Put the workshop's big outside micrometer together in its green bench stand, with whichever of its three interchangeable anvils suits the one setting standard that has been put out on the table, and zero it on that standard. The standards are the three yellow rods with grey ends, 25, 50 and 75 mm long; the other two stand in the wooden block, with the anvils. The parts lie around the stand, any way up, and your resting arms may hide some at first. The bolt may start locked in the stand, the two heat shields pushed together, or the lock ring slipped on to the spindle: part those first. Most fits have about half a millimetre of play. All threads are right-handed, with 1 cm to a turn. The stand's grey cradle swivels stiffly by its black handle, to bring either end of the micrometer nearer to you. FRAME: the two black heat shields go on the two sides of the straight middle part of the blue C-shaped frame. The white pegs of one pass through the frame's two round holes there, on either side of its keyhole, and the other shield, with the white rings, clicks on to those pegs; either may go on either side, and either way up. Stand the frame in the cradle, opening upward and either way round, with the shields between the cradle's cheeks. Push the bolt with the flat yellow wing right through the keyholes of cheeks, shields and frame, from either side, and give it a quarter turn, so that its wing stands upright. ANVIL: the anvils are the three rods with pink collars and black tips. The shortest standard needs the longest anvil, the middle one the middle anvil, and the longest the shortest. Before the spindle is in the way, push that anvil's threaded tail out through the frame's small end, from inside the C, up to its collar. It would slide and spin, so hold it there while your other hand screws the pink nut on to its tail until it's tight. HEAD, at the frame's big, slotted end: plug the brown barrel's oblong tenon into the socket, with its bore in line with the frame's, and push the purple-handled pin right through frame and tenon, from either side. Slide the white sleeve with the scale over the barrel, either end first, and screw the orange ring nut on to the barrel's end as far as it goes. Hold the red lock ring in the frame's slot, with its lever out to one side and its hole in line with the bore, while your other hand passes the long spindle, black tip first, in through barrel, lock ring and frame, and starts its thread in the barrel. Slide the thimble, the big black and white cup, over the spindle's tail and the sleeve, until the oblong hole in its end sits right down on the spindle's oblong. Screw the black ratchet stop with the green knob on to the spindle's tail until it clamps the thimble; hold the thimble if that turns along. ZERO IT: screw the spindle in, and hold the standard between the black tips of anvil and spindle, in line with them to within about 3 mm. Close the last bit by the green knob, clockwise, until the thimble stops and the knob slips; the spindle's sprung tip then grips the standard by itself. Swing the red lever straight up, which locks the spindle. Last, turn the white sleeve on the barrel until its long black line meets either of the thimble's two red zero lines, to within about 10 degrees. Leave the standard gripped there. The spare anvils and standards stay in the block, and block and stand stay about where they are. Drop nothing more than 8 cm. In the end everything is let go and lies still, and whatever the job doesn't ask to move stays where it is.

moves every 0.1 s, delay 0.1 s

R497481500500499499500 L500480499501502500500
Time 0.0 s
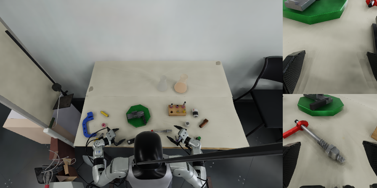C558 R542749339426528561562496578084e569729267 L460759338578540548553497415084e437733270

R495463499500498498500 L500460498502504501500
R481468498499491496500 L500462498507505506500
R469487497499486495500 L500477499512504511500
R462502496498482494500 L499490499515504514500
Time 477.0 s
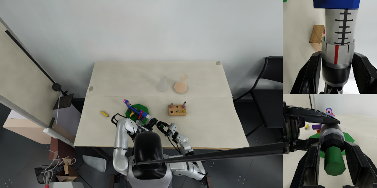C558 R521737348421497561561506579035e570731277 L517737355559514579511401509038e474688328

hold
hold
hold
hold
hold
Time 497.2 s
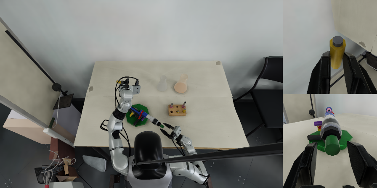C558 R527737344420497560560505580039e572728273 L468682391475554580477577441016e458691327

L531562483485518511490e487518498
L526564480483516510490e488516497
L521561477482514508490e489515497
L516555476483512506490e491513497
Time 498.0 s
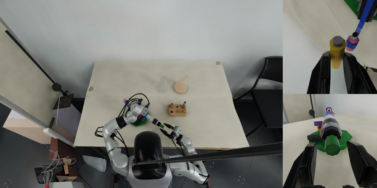C558 R527737344420497560560505580039e572728273 L482718379484573567441547435016e451701325

L500505498497499498490
L499502499497499497490
L499502500498499497490
L500501500498499497490
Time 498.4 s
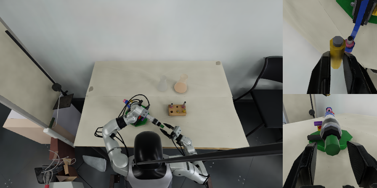C558 R527737344420497560560505580039e572728273 L482720378484574566439545434016e451701325

L500501500498499497490
L500500500498499497490
hold
hold
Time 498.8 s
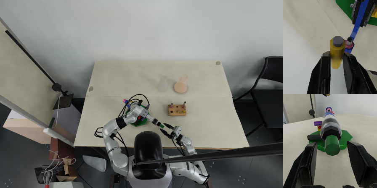C558 R527737344420497560560505580039e572728273 L483720378485575565441546434016e451701325

hold
hold
L500509500
L500516500500500499490
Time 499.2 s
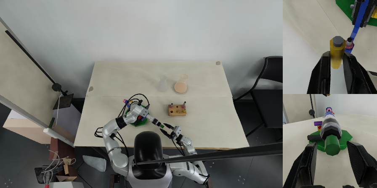C558 R527737344420497560560505580039e572728273 L483720378486576564441545433016e450702325

L500518501
L501510501
L501507501502500499490e497495499
L501508500e497494499
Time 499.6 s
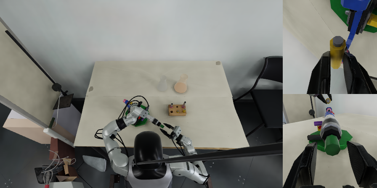C558 R527737344420497560560505580039e572728273 L482726378487576563442546433016e450704324

L501510499
L501509499
L500508500
L500509500501500499490
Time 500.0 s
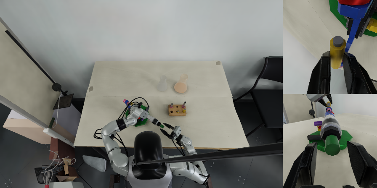C558 R527737344420497560560505580039e572728273 L482729378487576564443547433016e449704324

L500507501
L501503500e499495500
Le499493501
hold
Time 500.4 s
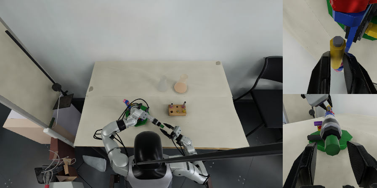C558 R527737344420497560560505580039e572728273 L483731378488576564444548433016e449705324

hold
hold
L499498501
L500498501
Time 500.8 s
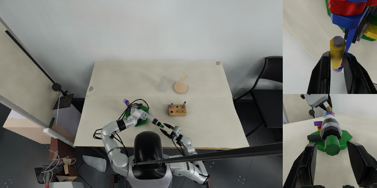C558 R527737344420497560560505580039e572728273 L483732378488576564443548433016e449704324

hold
hold
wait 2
L500501500499499501490
L500502501
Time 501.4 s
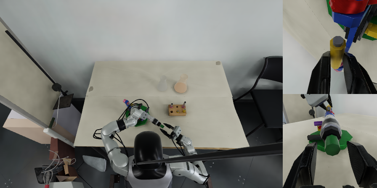C558 R527737344420497560560505580039e572728273 L483731378488576564443548433016e449703324

L500503501
L499502500
L500504500
L500507500
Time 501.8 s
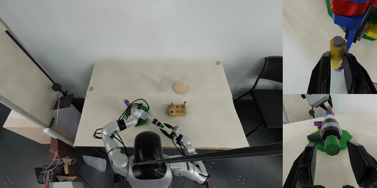C558 R527737344420497560560505580039e572728273 L483732378487576564443547432015e449703324

L500509500
L500511500
L499510500e501499501
L499510500e501498501
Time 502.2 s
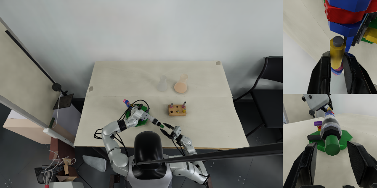C558 R527737344420497560560505580039e572728273 L483734378487576564443547433015e449704324

L498509499
L500505499
L500502500
hold
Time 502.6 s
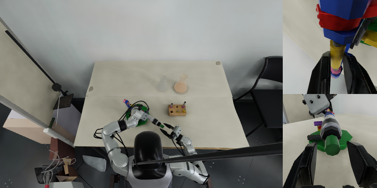C558 R527737344420497560560505580039e572728273 L483736378487576564444547432015e449704324

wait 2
R499500501500500500495 L499502500
R497500502499501500495 L498503501
R497500502513501489500 L498503501
R497499501526501479500 L498503500
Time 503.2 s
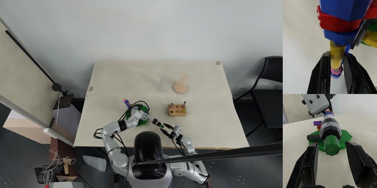C558 R526738344421497561561504579035e572729273 L483736378487576564443547433015e449704324

R499499500536501472500 L498502500
R500500500538502470500 L498502500
R500500500539502469500 L498502500
R499500500538502469500 L498502499
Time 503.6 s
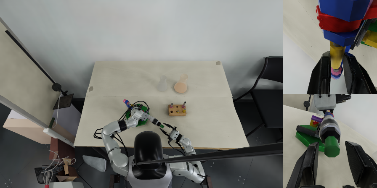C558 R526737345421496561556455569035e569732273 L483736378487576564443547433015e449704324

R499500499538501469500
R499500499537501469500
R500501498537501469500
R500502498537502469500
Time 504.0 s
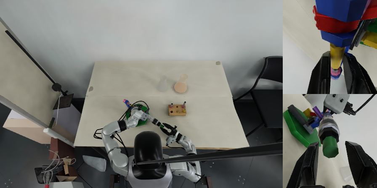C558 R526737345421495561533412535035e565735275 L483737378487576564443547432015e449704324

R500503499537502469500
R499503499536502468500 Le501495501
R499503498536501468500 Le501494501
R500504498536502468500
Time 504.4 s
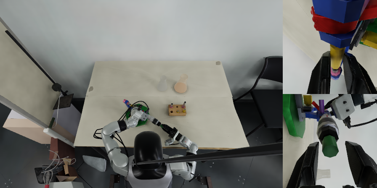C558 R526736345421493561500401489035e559739277 L482737378487576564443547432015e449704324

R500503500523501479500
R499501501511500490500e505497496 L500498501
R497499500503499498500e505497498 L500498501
R497498499 L500498501
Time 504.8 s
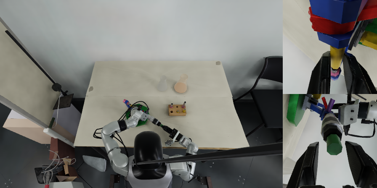C558 R527738345420497560477409464035e558740276 L482737378487576563443546432015e449703324

R496496499 L500498501
R496497499
R497498499
R499498500
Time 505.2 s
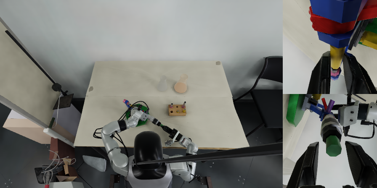C558 R526737345420496560477410464035e558739276 L482737378487576563443546432015e449703324

hold
hold
hold
hold
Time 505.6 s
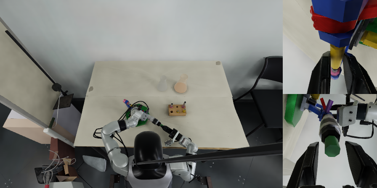C558 R526737345420495560478410463035e558739276 L482737378487576563443547432015e449703324

R500500501
R499500503500499499500 L500499501
R499500502
Re505497500
R500502500499500500465e505497498
R501501501500500500465
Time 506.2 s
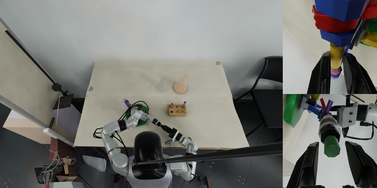C558 R526736345419496559478410463028e559739276 L482737378487576564443547432015e449703324

R501501501500501501480
R501500500500500500483
R501500500500500500483
R500500500500500500483
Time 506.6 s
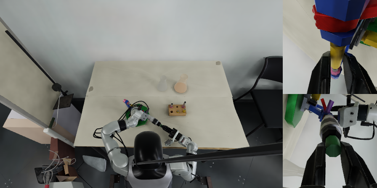C558 R526737345419496559478410463018e560739276 L482737378487576564443547432015e449702324

R500500501489500509490
R500499501477499519490
R500499500469498525490
R499499499467497527490
R498499498467497528490
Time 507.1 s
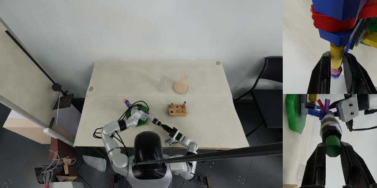C558 R526737346420496560497401489017e560739278 L482737378487576564443547432015e449702324

R498499498467497528490
R498499499466498528490
R499499499466498528490
R498499499466498528490
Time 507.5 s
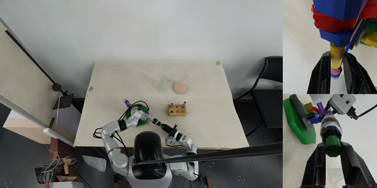C558 R526737346421497561527409530017e564736276 L482737378487576564443547432015e449702324

R498499499467498528490
R499499499467498528490
R499498499467498527490
R499498499467497527490
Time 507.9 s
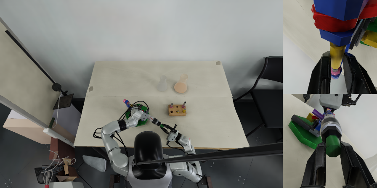C558 R526738346421497561551442563017e567733274 L482737378487576564443547432015e449702324

R499498500467497527490
R498498499467498527490
R498498499467498527490
R498498499467498527490
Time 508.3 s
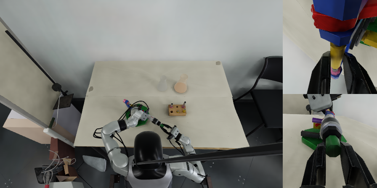C558 R525738346420498561560490579017e570731274 L482737378487576564443547432015e449702324

R499498499467498527490
R499498499467498527490
R499498499467498527490
R499498500467498526490
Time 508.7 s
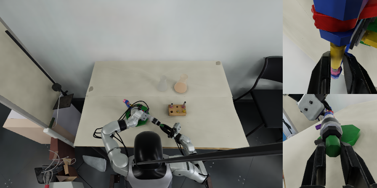C558 R525738345420498560554542573017e572729274 L482737378487576564443547432015e449702324

R499497500467498526490e509491507
R499497500468497526490e508492508
R500498500467498527490
R500499500479499518490
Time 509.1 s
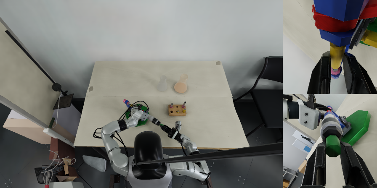C558 R525737345420499560534581547017e574726276 L482737378487576563444547432015e449702324

R500498500491499508490
hold
hold
hold
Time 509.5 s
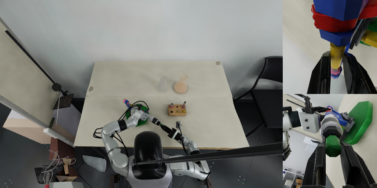C558 R525737345420498559524590535017e575726277 L482737378487576563444547432015e449702324

hold
R500499500501500500519
R500499500501500500519
R501498501501500500514
R501498501
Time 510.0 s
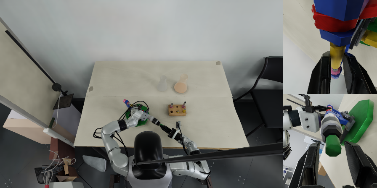C558 R524737345419498559523591535034e575726277 L482737378487576563443547432015e449702324

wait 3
R501500501
R502499501499500499500
R502500501513501487500
R501500501527501477500
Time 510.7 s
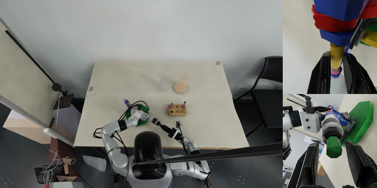C558 R525737345419499559525589537035e575726277 L482737378487576563443547432015e449702324

R499500500538501470500
R499499500541501468500
R499499499541501468500
R498500498541501468500
